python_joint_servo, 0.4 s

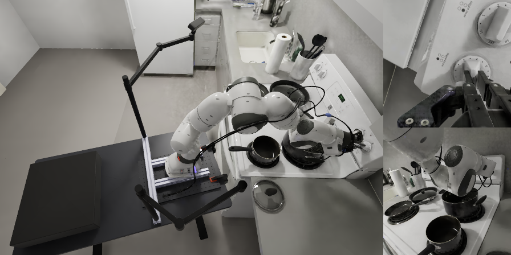R joints -42 28 25 -115 5 209 51, 751 -274 214, 89 -28 -37, 45 28 85, 14. Camera -135 -554 1004, 15 58 -80, 97 -25 0
arm.servo_j([-0.726, 0.484, 0.437, -2.001, 0.081, 3.640, 0.884])
arm.gripper.move(0.014)

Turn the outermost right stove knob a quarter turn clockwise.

arm.servo_j([-0.826, 0.530, 0.583, -1.982, 0.186, 3.648, 1.170])
arm.gripper.move(0.001)
